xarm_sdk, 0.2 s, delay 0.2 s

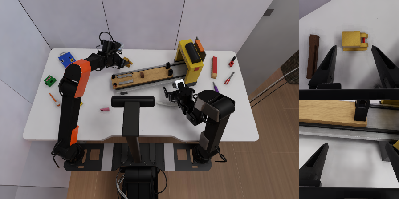R 335 -187 65, 90 25 -36, 29 -96 6, 97. L 516 96 52, 58 -40 -72, -54 -84 3, 60. Camera -178 -37 896, 46 -2 -89, -1 -100 2
right.set_servo_cartesian([335.2, -186.8, 64.5, 171.0, -68.7, 25.1])
right.set_gripper_position(850)
left.set_servo_cartesian([516.2, 96.4, 52.1, 177.8, -44.3, -31.4])
left.set_gripper_position(524)

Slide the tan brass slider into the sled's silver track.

right.set_servo_cartesian([335.4, -186.7, 64.5, 171.1, -68.8, 25.0])
left.set_servo_cartesian([527.3, 94.6, 38.4, 177.1, -44.1, -30.9])
left.set_gripper_position(528)
